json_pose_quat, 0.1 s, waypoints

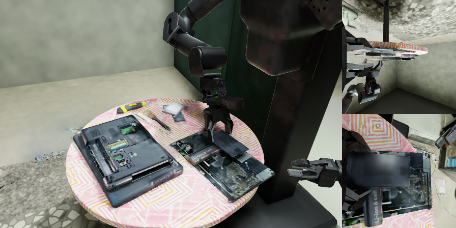R 178 53 48, -7 33 -94, 98 21 0, 83. L 22 273 35, 86 -52 0, 1 0 100, 31. Camera 618 703 636, -29 -79 -54, -94 35 0
{"right": {"position": [0.178, 0.053, 0.048], "rotation": [0.134, -0.619, -0.767, -0.109], "gripper": 0.083}, "left": {"position": [0.022, 0.273, 0.035], "rotation": [0.615, 0.616, 0.350, 0.346], "gripper": 0.031}}

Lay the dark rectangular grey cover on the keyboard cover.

{"right": {"position": [0.157, 0.113, 0.048], "rotation": [0.137, -0.617, -0.767, -0.109], "gripper": 0.071}, "left": {"position": [0.023, 0.273, 0.035], "gripper": 0.030}}
